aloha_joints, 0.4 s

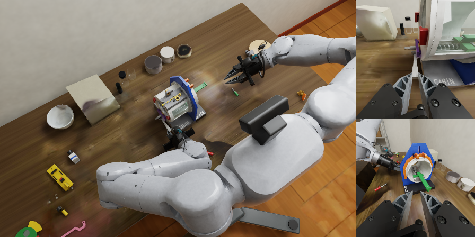R joints -8 -11 -33 -90 63 -24 47, 363 -229 174, 26 85 -46, 95 -30 0, 16. L joints 36 -54 30 -115 -78 -26 81, 342 73 58, 79 -1 -61, -1 -100 0, 12. Camera -34 286 1134, 35 -23 -91, -56 -83 0
[0.631, -0.947, 0.517, -2.015, -1.355, -0.446, 1.422, 0.15, -0.139, -0.194, -0.573, -1.570, 1.095, -0.423, 0.818, 0.19]

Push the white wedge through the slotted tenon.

[0.649, -0.939, 0.484, -2.004, -1.358, -0.427, 1.409, 0.00, -0.139, -0.194, -0.573, -1.570, 1.095, -0.423, 0.818, 0.20]
